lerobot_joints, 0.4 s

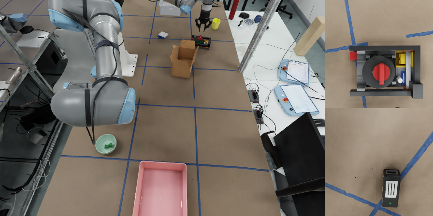R joints -23 -127 130 -45 51 -103, 140 -399 85, 36 19 -91, -47 88 0, 52. L joints -57 -134 -79 -87 -127 -123, 658 277 175, -1 0 -100, 98 -18 -1, 35. Camera 413 -1115 1010, -4 57 -82, 100 6 0
{"right_j1.pos": -22.8, "right_j2.pos": -127.1, "right_j3.pos": 129.7, "right_j4.pos": -44.7, "right_j5.pos": 51.3, "right_j6.pos": -103.3, "right_grip.pos": 59, "left_j1.pos": -57.2, "left_j2.pos": -134.0, "left_j3.pos": -79.3, "left_j4.pos": -86.9, "left_j5.pos": -126.9, "left_j6.pos": -123.4, "left_grip.pos": 40}

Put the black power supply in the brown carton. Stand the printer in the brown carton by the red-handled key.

{"right_j1.pos": -24.2, "right_j2.pos": -126.3, "right_j3.pos": 127.8, "right_j4.pos": -44.3, "right_j5.pos": 50.2, "right_j6.pos": -102.0, "right_grip.pos": 58, "left_j1.pos": -57.0, "left_j2.pos": -132.8, "left_j3.pos": -77.8, "left_j4.pos": -89.7, "left_j5.pos": -126.7, "left_j6.pos": -123.6, "left_grip.pos": 39}
